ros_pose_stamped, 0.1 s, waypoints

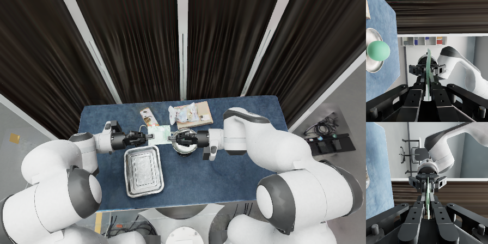R 423 34 279, 6 100 0, 0 0 100, 5. L 437 126 279, 8 -100 -1, 0 -1 100, 5. Camera 50 -4 1171, 45 -1 -89, -5 -100 -1
right_pose: {position: {x: 0.4230, y: 0.0343, z: 0.2790}, orientation: {x: 0.022, y: 0.708, z: 0.706, w: 0.020}}
right_gripper: {position: 0.0052}
left_pose: {position: {x: 0.4371, y: 0.1264, z: 0.2795}, orientation: {x: 0.708, y: 0.027, z: 0.027, w: 0.705}}
left_gripper: {position: 0.0055}

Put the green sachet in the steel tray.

right_pose: {position: {x: 0.4233, y: 0.0343, z: 0.2792}, orientation: {x: 0.021, y: 0.709, z: 0.705, w: 0.020}}
right_gripper: {position: 0.0000}
left_pose: {position: {x: 0.4369, y: 0.1255, z: 0.2810}, orientation: {x: 0.704, y: 0.028, z: 0.024, w: 0.709}}
left_gripper: {position: 0.0003}
